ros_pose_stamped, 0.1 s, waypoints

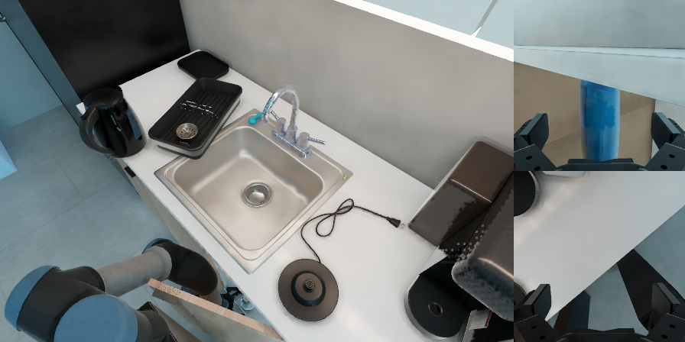R 327 -253 304, -1 -1 -100, -66 -75 1, 85. L 317 270 -693, 64 -77 0, 77 64 0, 85. Camera 150 -7 746, 43 45 -79, 71 -70 -1
right_pose: {position: {x: 0.3275, y: -0.2534, z: 0.3039}, orientation: {x: 0.935, y: -0.354, z: -0.001, w: 0.007}}
right_gripper: {position: 0.0850}
left_pose: {position: {x: 0.3174, y: 0.2700, z: -0.6934}, orientation: {x: 0.301, y: 0.640, z: -0.302, w: 0.639}}
left_gripper: {position: 0.0849}

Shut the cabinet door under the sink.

right_pose: {position: {x: 0.3274, y: -0.2533, z: 0.3039}, orientation: {x: 0.935, y: -0.354, z: -0.001, w: 0.007}}
left_pose: {position: {x: 0.3067, y: 0.2734, z: -0.6935}, orientation: {x: 0.302, y: 0.637, z: -0.307, w: 0.639}}
left_gripper: {position: 0.0850}
